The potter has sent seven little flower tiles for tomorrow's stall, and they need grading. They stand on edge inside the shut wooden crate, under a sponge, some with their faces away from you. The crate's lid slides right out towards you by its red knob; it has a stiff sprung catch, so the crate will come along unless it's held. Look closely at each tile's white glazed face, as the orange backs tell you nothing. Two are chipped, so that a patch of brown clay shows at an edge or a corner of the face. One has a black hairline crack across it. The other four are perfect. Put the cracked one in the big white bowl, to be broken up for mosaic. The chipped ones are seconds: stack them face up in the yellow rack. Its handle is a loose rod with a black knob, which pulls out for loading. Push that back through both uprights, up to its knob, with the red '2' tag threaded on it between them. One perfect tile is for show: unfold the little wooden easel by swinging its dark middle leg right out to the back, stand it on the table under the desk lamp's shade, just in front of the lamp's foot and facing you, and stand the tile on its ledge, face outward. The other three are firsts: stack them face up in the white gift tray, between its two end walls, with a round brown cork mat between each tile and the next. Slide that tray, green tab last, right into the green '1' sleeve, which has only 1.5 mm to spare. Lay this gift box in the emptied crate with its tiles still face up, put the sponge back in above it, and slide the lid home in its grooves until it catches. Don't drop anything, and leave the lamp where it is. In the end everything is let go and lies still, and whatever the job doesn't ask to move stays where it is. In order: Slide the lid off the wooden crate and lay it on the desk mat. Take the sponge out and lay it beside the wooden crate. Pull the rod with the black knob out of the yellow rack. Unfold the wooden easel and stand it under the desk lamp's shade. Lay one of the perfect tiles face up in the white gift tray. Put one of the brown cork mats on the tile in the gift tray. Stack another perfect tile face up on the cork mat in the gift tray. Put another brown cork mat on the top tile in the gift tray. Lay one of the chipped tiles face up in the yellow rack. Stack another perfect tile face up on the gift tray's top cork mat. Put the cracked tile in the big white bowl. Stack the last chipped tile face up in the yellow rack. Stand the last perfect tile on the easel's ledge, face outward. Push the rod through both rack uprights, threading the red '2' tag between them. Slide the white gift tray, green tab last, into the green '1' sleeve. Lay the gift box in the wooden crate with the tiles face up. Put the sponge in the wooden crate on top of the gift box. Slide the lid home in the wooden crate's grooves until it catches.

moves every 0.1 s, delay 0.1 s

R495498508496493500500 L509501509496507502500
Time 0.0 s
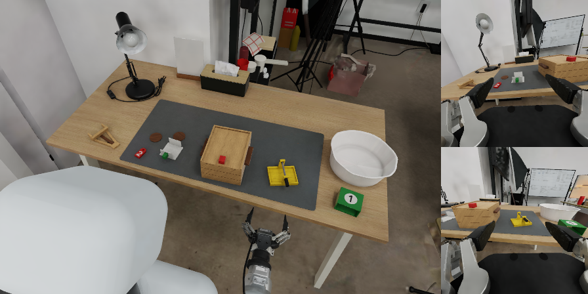C548 R540711376527504596596495473101e505709216 L436707406526502597596506474101e386709251

R489496517491486501500 L518501518492515504500
R486487527488478500500e582516523 L526494531489523507500e440523577
R481484534485472499500e603518543 L532493539486529509500e432522609
R482482537484470496460 L533490543488531512500
R484481537485471496460 L530491545489530512500
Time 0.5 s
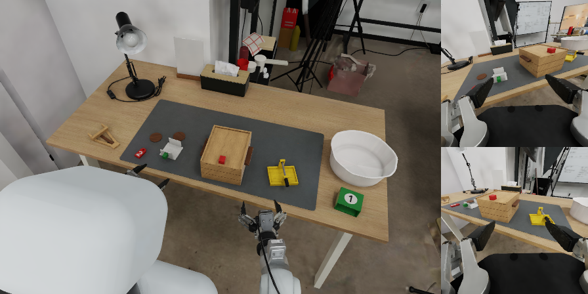C548 R529710388485531594598496517092e539708231 L452710417562530572575504434101e366711286

R486483537485471494460 L530494545489530514500e455463640
R485486538484471492474e641403584 L530497546489530516500e459432640
R489494536483471487486e605395592 L528500546491530519500
R490494537484471486494e560407599 L529502547492530520500
R486491539484468485500e533414609 L532500550494532521500e552430614
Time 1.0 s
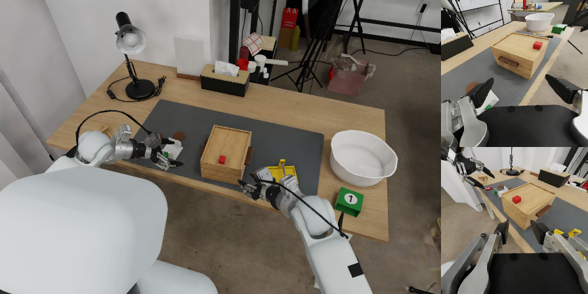C548 R518704403449555566578497563047e584683272 L469710434578558524528502404101e358691347

R487489544483465483500e509422623 L535498553496533523500e577421609
R488486550484462478500e487422634 L528498547498527520500e577427584
R489482554485462476500e465416637 L519495539499519516500e570437558
R494482546489470479500e458424608 L505497525499507509500
R501485536494482484500e460441570 L498501511499500503500
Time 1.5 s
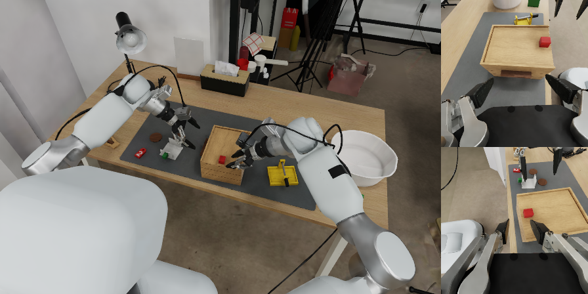C548 R507700420442580518530500595047e584658315 L482709450563577492488500401101e382666381

R506495519498494492500 L496502503
R506501507 Le497495500
R504502501 Le497495500
L498500502
hold
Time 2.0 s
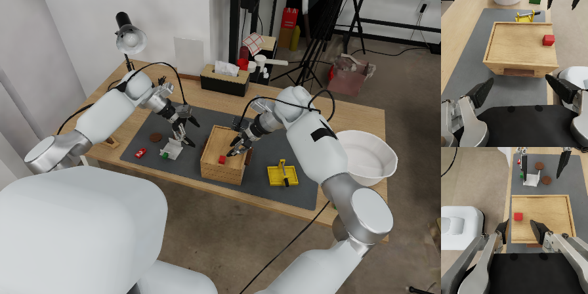C548 R509699424447584514525500597047e576647329 L480710451563578493489500401101e384663382

hold
hold
hold
hold
hold
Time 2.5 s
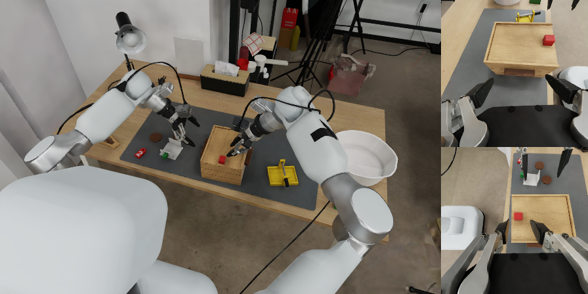C548 R509699424447584514525500597047e576648329 L481710451563577493489500401101e386663383

R496511501 L505511498500505500500
R491521501 L509521497501510500500
R485532500 L514530495500510501500
R481535501499500501500e494507506 L516532496499508501500
R485526500e495500505 L513525496499504500500e516498504
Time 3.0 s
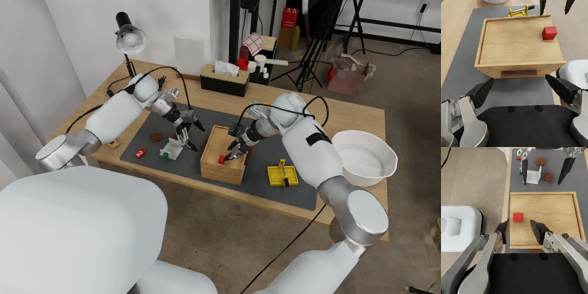C548 R504709426446583515526500597047e575650330 L486718450562577485475501403101e392664384

R491517499 L508518496e505497502
R495504501500500500460 L499509500500500502460
R495501500500499500460 L500502500500500501460
R498501499500499500465 L501499500500500500460
R498501499500500500475 L501499500500500500460
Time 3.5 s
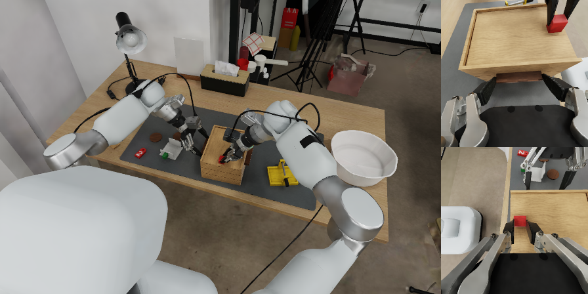C548 R503713426447584514526500597026e574650331 L487723449561577484474500403090e395663385

R498501499499500500475 L501499500500500500460
R498501499499500500475 L501499500500500500460
hold
hold
hold
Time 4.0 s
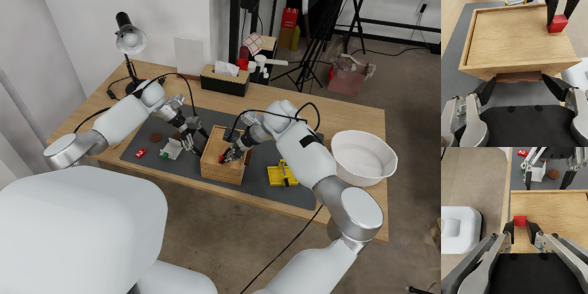C548 R502713426447584514526500597026e575650330 L487723449561578484474500403090e395663385

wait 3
R497501494
R496501488
R493501478
R490500470
R485500459499498501490e518496478 L498500504
R486500457e520495474 L498499504
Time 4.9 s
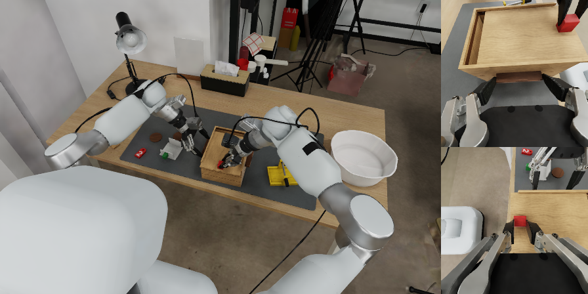C548 R501713417448584516528499596026e580651324 L488723448561578483473500404090e395663385

R484500450 L498499504
R484500450 L498500504
R484499449 L498500503
R485499449 L498500503
R485498449e514493473 L499500502
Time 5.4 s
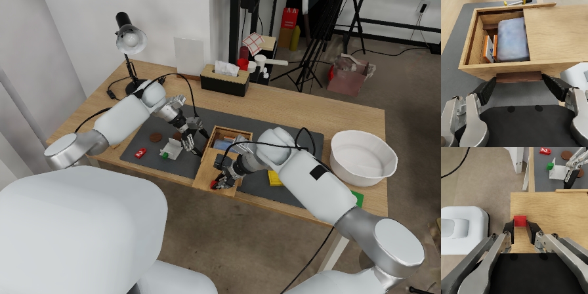C548 R494713393448584515527500596026e588649311 L488723448561577484474500403090e395663385

R486498452e513482474
R490499462
R493499472
R497498487
R500498497
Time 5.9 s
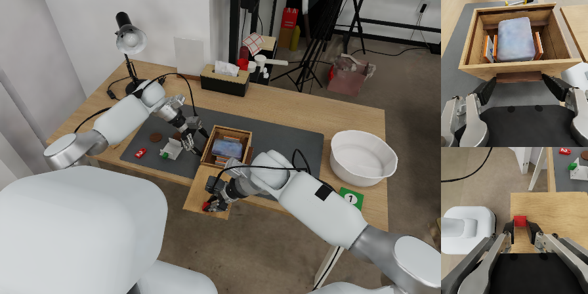C548 R489713376447584514526500597026e592645302 L488723449561577484475500403090e395663385

R501498502
R501498502
R501497502
R501497502
R501498502
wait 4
R500490501500508500490 L500500500500500500514
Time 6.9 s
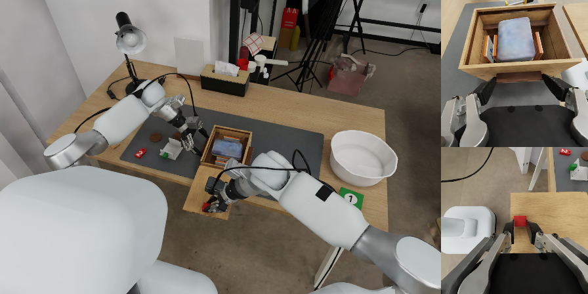C548 R489713377447584514526500597026e592639300 L488723449561578484475500403090e395663385

R500480501500516501490 L500500500500500500512
R504469499500524498490 L500500499500500500510
R504462498500531498490e488418477 L499501498
R509461504501532497490e486432478 L495492500e495488502
R513464508501531497490e487452483 L492483501e493482503
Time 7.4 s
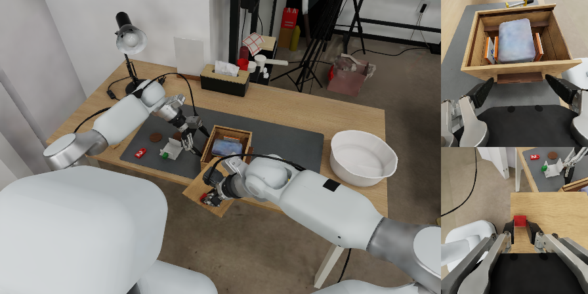C548 R490697379457583535566503575026e590616295 L488722448562577484474500403101e394662385

R518473519501524498490 L488470505
R520479527501518499490 L491463502
R528488539500515500490e488480506 L518468497501501503500
R533492547501512499490e487481510 L543477492501502505500
R540497553500510499490 L549486487501503505500
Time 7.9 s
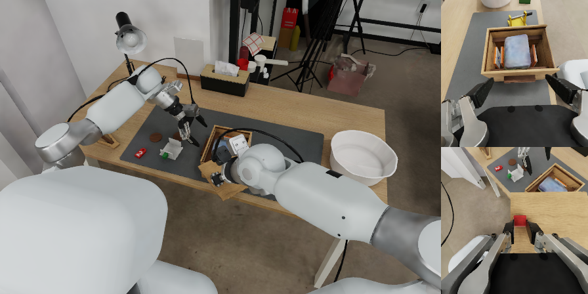C548 R501688394472584547587501550026e584603294 L493707448559579484474500403101e395653387

R539499555500508500490 L534491492501501504500e524483504
R541502556500508500490 L513497499e509486502
R541502555500508500490e485492524 L503500500
R542502556500509500490e482490527 L498502501
R544500557500509499490
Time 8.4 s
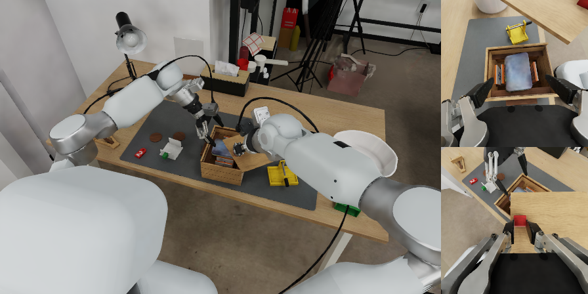C548 R519688420478583550593502538026e579601305 L501705446556582484473500404101e403648388

R543500557500508499490
R542502556500508499490 Le499491500
R541503555500508499490 Le499490500
R540504554500508500490e476505536 L497502502
R536511548501508500490e475507535
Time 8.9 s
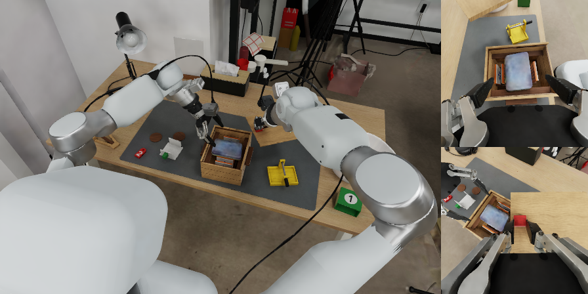C548 R538688447484584552597503526026e571603320 L501705447555582485473500404101e403646388

R535518542501507499490
R527532531500505499490
R521539524500504499490
R512553513499503500490e490524521 Le499490500
R506561506e493526518 Le499489500
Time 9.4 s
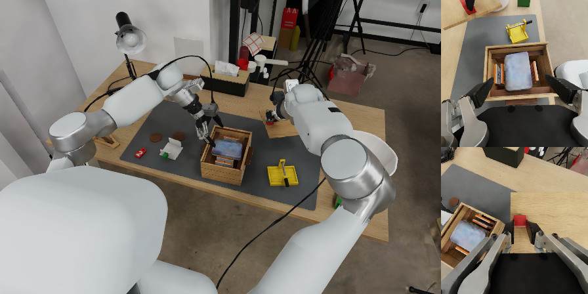C548 R549703463488583555599503517026e564612333 L502705446556581484473499404101e403646388

R503568499 L497500502
R502568498499501500490
R501557498
R500547498
R501531500
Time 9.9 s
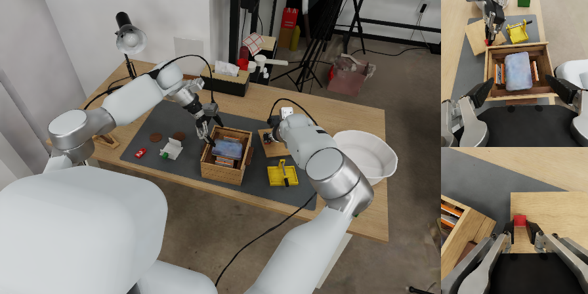C548 R550731463489583555599503516026e562625340 L501705446555582484473500404101e403643388

R501523499 Le499491500
R501511500 Le499492500
R500505500 L497501501
R499503499500500499521
R499503498500500499521 L501501498
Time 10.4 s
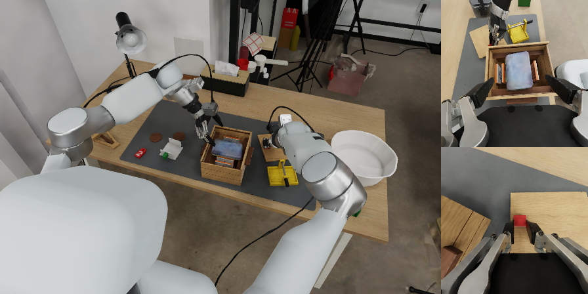C548 R550736463490583555599502515027e561629341 L501705447555582485473500404101e403642388

R498503498499500500519 L502501498
R499502499499500500506
hold
R499502499
R500502499
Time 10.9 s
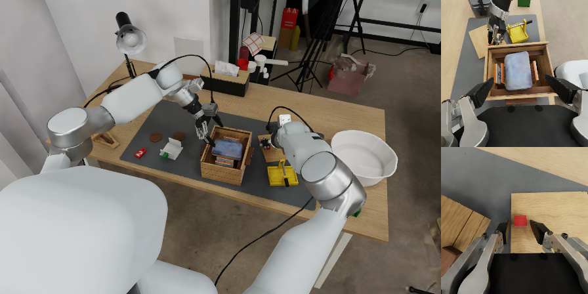C548 R550736463490583555599502515046e561629341 L501705446555582484473500404101e403642388

hold
hold
hold
hold
R501491496 L503507499
R502483491 L507514498
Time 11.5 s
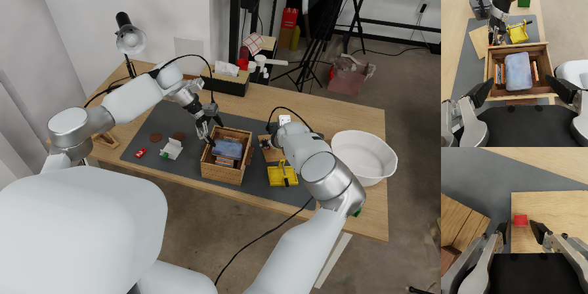C548 R550736462490584554599502515046e563627339 L502705447556582485473501404101e404642388

R504470484502500500500 L512525495
R504464477503500501500 L515531494
R505466462507501502500 L513528494
R507471451510502501500 L511523495
R506484440510503501489 L507515497
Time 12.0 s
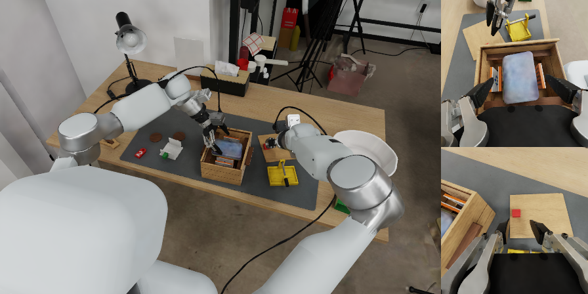C548 R556721448492578562599501512046e575618323 L508716445556582485473500404101e408647389

R502488439511502502489e543501431 L505512497
R504495437511502502491e541514428 L501507499500499500469
R504497438511502503500 L500505499500499500469
R503498439512502502500 L498503498500500500477
R506500439512503501500 L498502499499500500494
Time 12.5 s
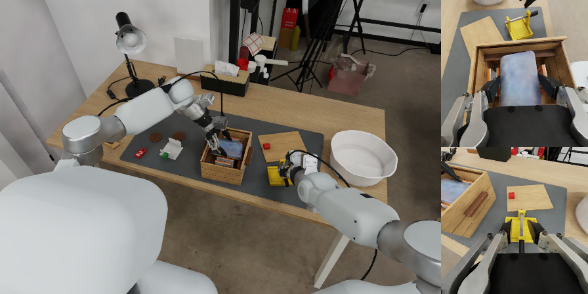C548 R562718419495563578600500507034e592621289 L510719444556582485473501404071e409648388

R502500451509503502500e513533434 L498502499e500496500
R500499465507502502500e507531448 L499502500e500495500
R499497485505501501500 L498502501
R498499495
R498497501
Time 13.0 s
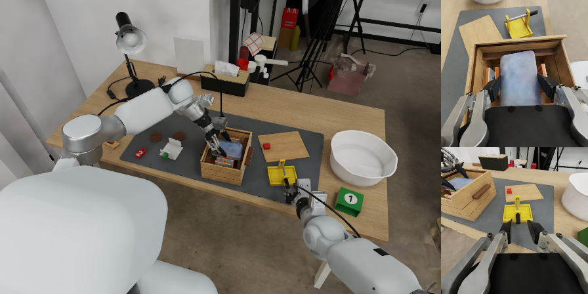C548 R563718403497554584600500503034e597631267 L509719444556582485474500404071e409647389

R499498501
R500498501
R499498501
R499498501
hold
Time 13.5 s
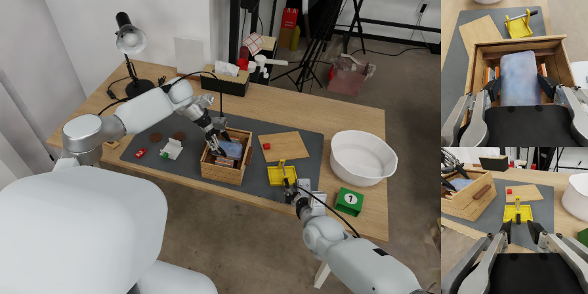C548 R563718404497554584600500503034e597631267 L509719444556581485474500404071e409647389

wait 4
L500491500
L500483500
L500471500500499500500
L499465502
L493462514500488500500
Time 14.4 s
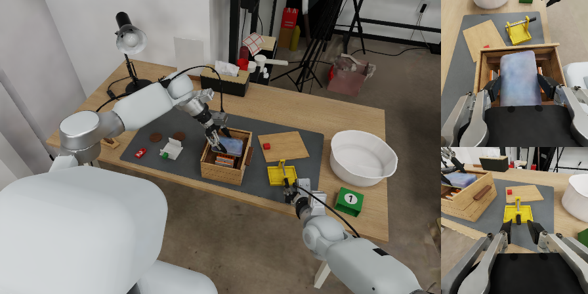C548 R563718404497554584600500504034e597631267 L509710444556582485474500403071e406643388

L487464525500477500500
L477475537501476499500
L475485543501480499500
L470496550500482500500
L468500555499483500500
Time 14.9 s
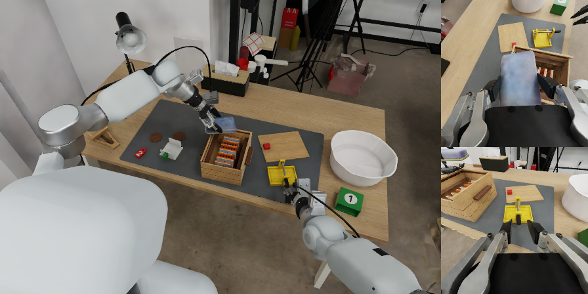C548 R563718404497554584600500504034e597631267 L499700463557582507511501401071e400640388

L471511551499483500500
L474522545500483500500
L479540533499484500500
L484550525499484500500
L489560515498485500500
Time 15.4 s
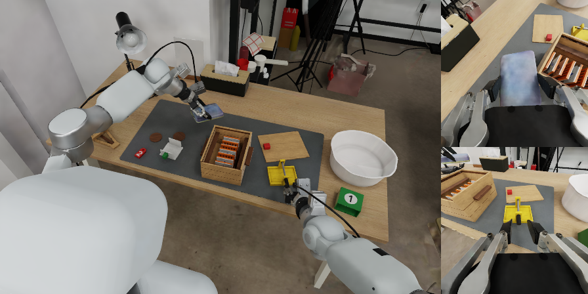C548 R563718404497554584600500504034e597631267 L487714486552581526542502409071e404647388

L493563510498485499500
L497556503498491500500
L500547497498497500500e508518498
L500531499e507509499
L494525500
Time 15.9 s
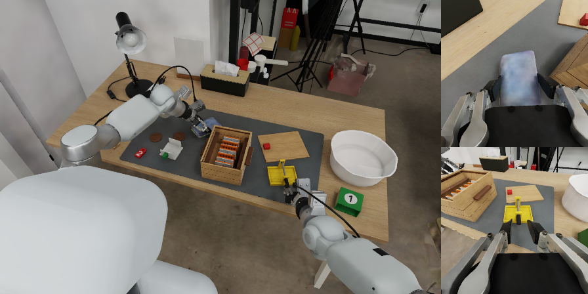C548 R563718404497554584600500504034e597631267 L487735488550581530552500414071e406657387

L496513500
L499506499
L500502499500500500525
L500502499500500500525
L500502498500500500519
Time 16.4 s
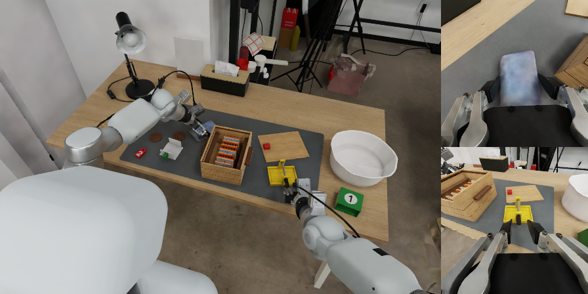C548 R563718404497554584600500504034e597631267 L486737489549581530552500415091e407659387

L499503499500500500506
L499502499
hold
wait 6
L496491497
L491481494
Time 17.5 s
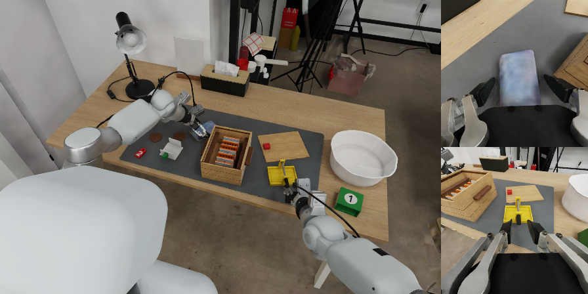C548 R563718404497554584600500504034e597631267 L485738488549582530552500415096e403658387

L489462494501500499500
L491448493502500497500
L501440492503500495500
L509438492504500494500e475472497
L527452482503500495460e484468498
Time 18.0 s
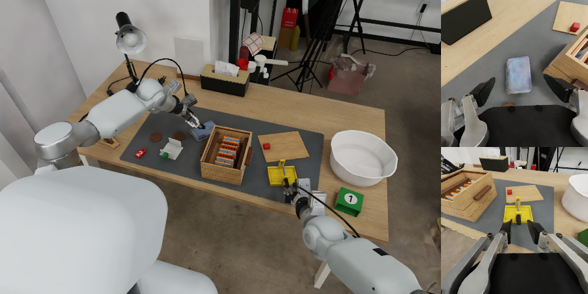C548 R563718404497554584600500504034e597631267 L482715484553578533554499416096e390651386

L534468475503500498460
L545487462502502499460
L550493458502502499460
L553498455501501499460
L557498453501501499460
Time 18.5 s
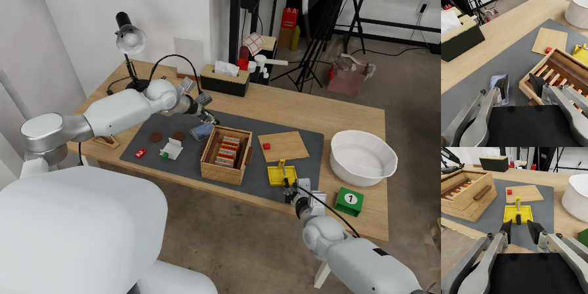C548 R563718404497554584600500504034e597631267 L502707469555574538556500417029e389644386

L558498452501502498472
L558500451501502498487
L558501452e528498505
L559500451500502498500e533494505
L556498455502501498500
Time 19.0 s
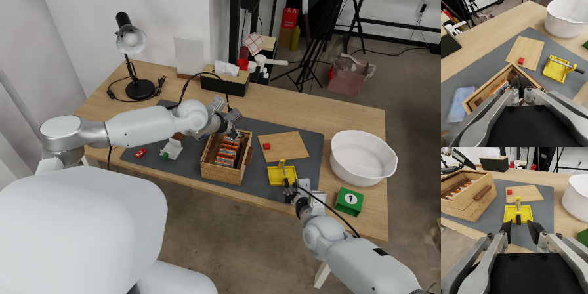C548 R563718404497554584600500504034e597631267 L530706447557572539556500417000e400646388

L554500457
L553506456501501497500
L550508459502500496500e536503499
L530519473503499495500e520506499
L513524487505500495500
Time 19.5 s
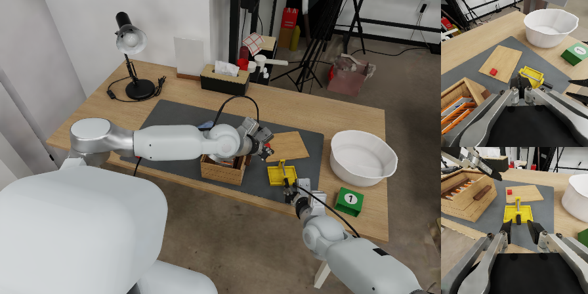C548 R563718404497554584600500504034e597631267 L554708429562566543557500418000e414648388

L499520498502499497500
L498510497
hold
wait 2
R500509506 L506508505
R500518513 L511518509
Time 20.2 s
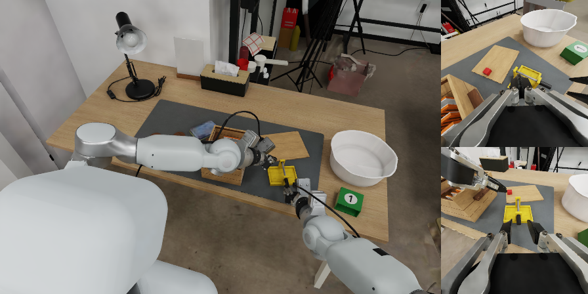C548 R562719406496553585600501504034e596630272 L555715429563563544557500418000e418652388

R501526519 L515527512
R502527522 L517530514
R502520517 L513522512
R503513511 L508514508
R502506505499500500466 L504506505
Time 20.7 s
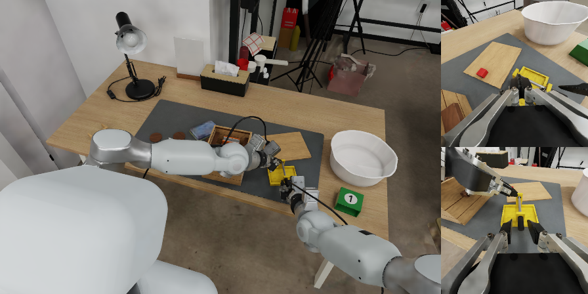C548 R562728413497554584600500504034e595629285 L561724434563564544558500418000e424656386

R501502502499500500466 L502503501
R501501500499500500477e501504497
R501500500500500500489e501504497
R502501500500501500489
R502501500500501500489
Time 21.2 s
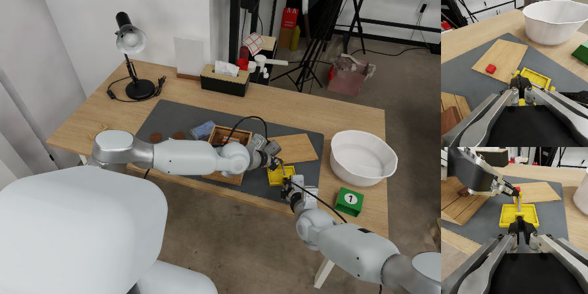C548 R562728414497554584600500504012e596630285 L561725434563564544558500418000e425656386

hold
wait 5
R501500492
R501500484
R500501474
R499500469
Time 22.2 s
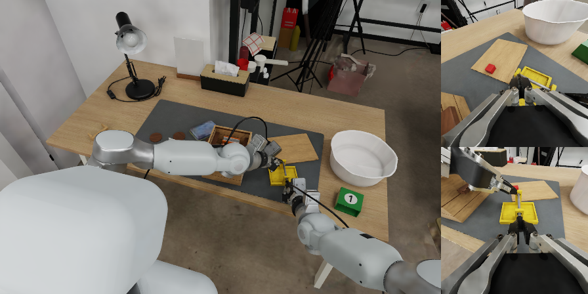C548 R563728409497554584600500503012e596632279 L561725434563564544558500418000e425656386

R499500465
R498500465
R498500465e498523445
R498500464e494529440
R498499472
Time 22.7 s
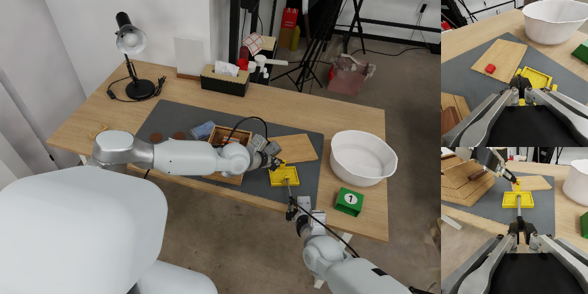C548 R564729391498555584600499503012e596638258 L561725434563564544558500418000e425656386

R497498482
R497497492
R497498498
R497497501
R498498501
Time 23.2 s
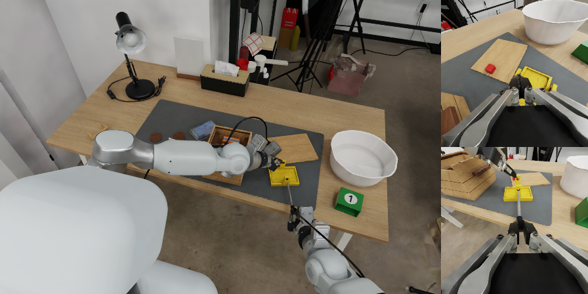C548 R564729386497554584600500503012e593645245 L561725434563564544558500418000e425656386

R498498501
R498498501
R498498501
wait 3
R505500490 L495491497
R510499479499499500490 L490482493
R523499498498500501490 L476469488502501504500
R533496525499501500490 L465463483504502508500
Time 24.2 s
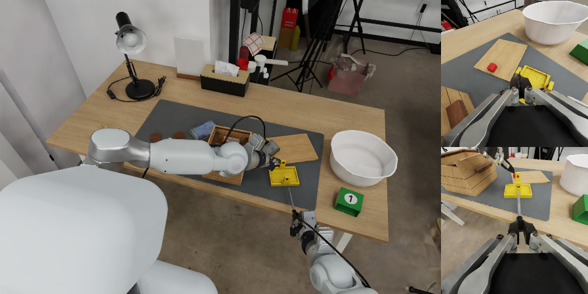C548 R566729382495556583600502505012e592646244 L556720432561565545558502419000e420652387

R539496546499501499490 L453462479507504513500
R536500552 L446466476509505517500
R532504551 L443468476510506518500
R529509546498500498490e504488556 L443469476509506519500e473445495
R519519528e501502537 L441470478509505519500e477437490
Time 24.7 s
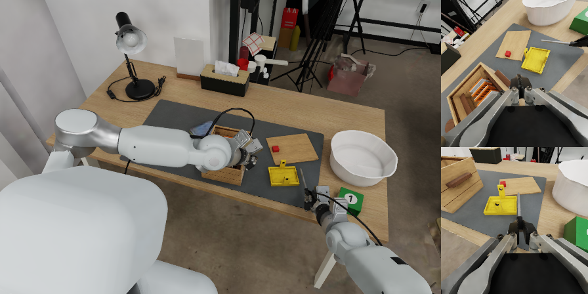C548 R581728406495557582600500505012e597635267 L528706422543575550548528417000e406631386

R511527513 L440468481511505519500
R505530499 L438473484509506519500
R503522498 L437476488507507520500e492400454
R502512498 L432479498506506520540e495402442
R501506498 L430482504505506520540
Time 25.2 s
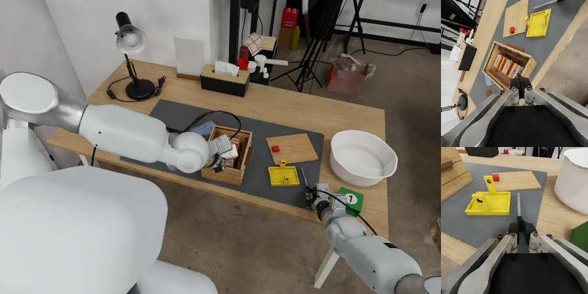C548 R583737410496557582600500505012e597636277 L495695414522580556522552417017e399592370

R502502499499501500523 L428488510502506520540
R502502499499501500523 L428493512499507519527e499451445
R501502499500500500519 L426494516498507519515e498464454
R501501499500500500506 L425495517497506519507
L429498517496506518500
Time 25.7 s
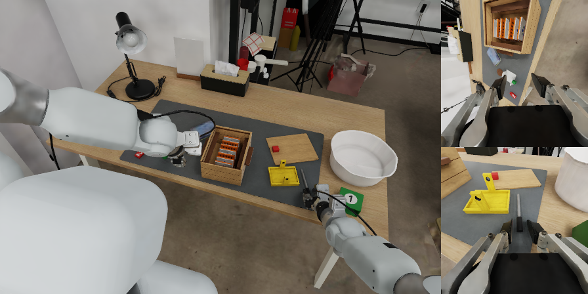C548 R584737410496557582600500505033e597636278 L463693419504586551493551414054e398571350

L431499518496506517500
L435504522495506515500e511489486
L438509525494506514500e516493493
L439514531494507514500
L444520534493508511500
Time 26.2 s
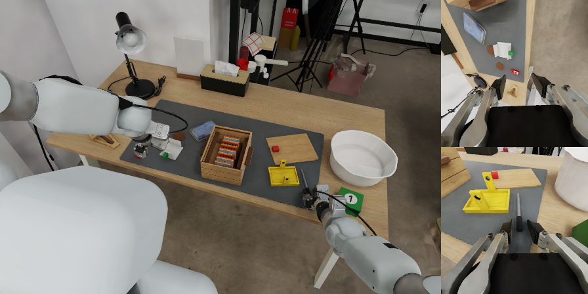C548 R584738409496558582600500505034e597636278 L432696430487589543468537413054e398569347

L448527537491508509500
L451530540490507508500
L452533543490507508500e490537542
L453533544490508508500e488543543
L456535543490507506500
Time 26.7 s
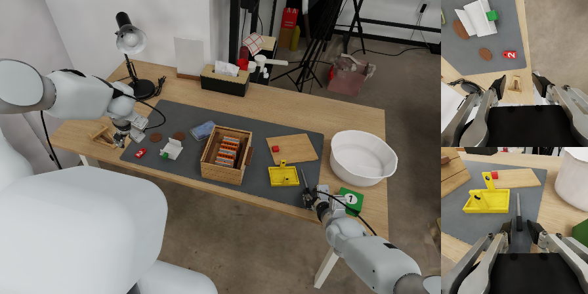C548 R584738409496558582600500505034e597636278 L408711449478593530448515416054e399582363

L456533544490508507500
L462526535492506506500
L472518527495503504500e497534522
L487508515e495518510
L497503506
